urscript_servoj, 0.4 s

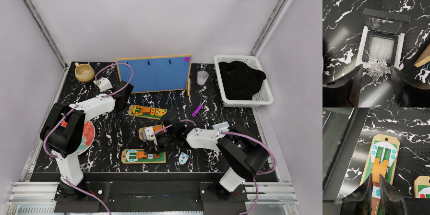R joints 45 95 40 11 -54 -37, 162 29 69, -26 87 -42, 96 29 0, 8. L joints -25 110 71 -28 -52 -59, 413 235 80, 57 60 -56, 71 -70 -3, 44. Camera -124 -21 889, 54 -2 -84, 0 -100 2
servoj([0.7804, 1.6609, 0.6999, 0.1867, -0.9360, -0.6506]) # right
rq_move(230) # right
servoj([-0.4442, 1.9114, 1.2470, -0.4901, -0.9087, -1.0215]) # left
rq_move(121) # left

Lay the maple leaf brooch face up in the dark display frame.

rq_move(231) # right
servoj([-0.4529, 1.9165, 1.2685, -0.5086, -0.9711, -1.0501]) # left
rq_move(156) # left
